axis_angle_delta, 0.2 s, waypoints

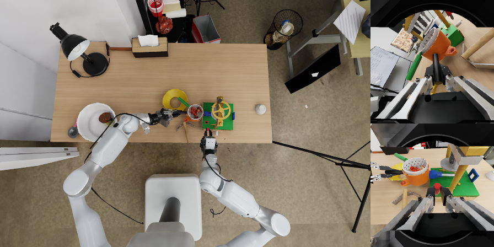R 566 -237 133, 84 -5 -55, -6 -100 0, 16. L 672 -86 100, 26 -91 -33, -71 5 -70, 16. Camera 474 -110 1127, 13 0 -99, -2 -100 0

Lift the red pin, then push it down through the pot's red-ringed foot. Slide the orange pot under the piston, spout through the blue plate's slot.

right rotation: -0.42 -0.41 0.81 0.1; gripper: 0.0
left position: -0.2 -0.6 -0.2; rotation: -0.28 0.83 0.48 0.2; gripper: 0.0
